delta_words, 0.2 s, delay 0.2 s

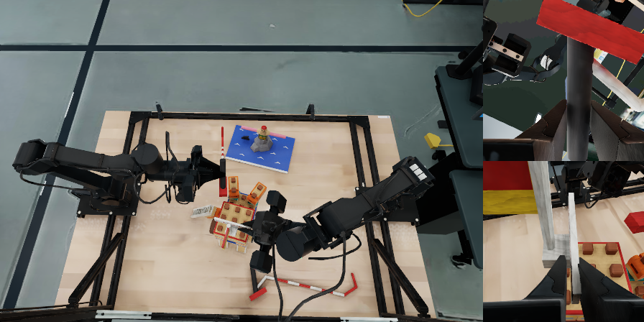R 5 732 157, -82 52 24, 27 -1 96, 5. L -59 725 305, 100 2 -3, 1 51 86, 16. Camera 1034, 0 91 42, 100 0 0

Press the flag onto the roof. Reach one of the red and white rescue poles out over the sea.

R left 3 down 13 away 3 tipaway 0 close 5 L right 15 down 8 away 10 tipaway 5 tipright 2 close 16
